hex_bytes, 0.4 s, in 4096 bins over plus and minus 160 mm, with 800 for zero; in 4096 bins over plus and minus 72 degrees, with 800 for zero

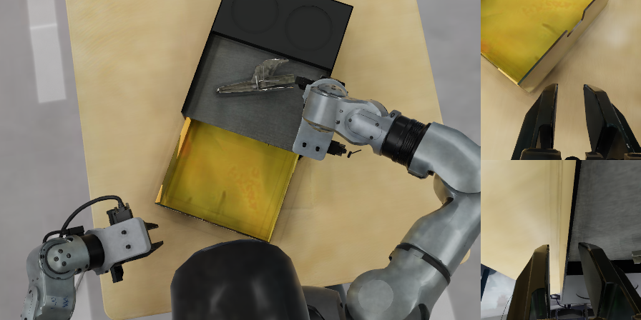R 136 883 245, 13 92 36, -94 1 33, 21. L -132 889 19, 68 70 21, 29 0 -96, 21. Camera 968, 0 99 15, 100 0 0

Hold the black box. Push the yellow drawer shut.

8018027FB804801803CFB7D67FF829800800800BEE
